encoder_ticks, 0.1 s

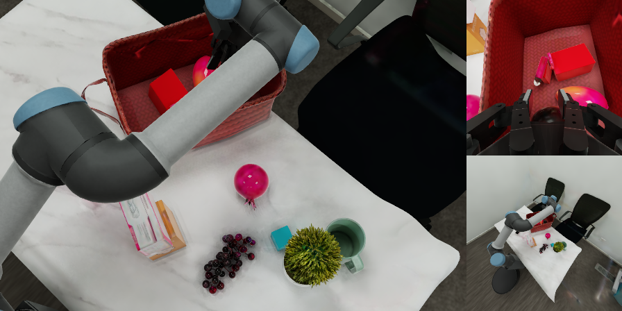R joints -190 -35 34 -56 -87 207, 706 27 169, -52 14 -84, 55 81 -21, 34. Camera 240 -377 1399, 25 20 -95, 61 -79 0
-111,1645,2434,1407,1056,4404,34

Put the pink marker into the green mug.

-130,1642,2530,1393,1077,4614,34
